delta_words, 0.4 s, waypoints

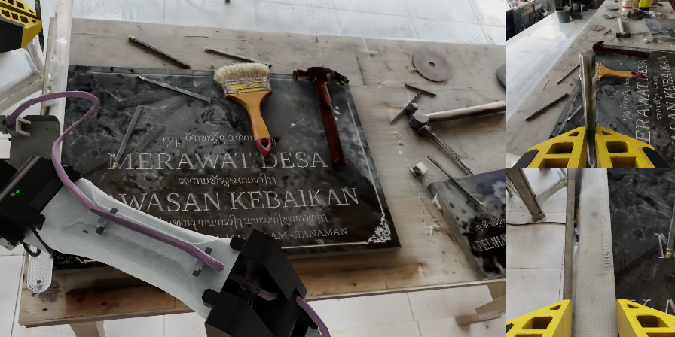R -166 628 324, -8 74 67, 99 -2 14, 29. L -194 476 473, 88 27 39, 41 0 -91, 6. Camera 719, 19 84 51, 98 -22 0

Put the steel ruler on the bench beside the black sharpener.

R right 58 up 44 near 2 ccw 1 close 29 L right 7 down 6 near 9 tipleft 3 close 6
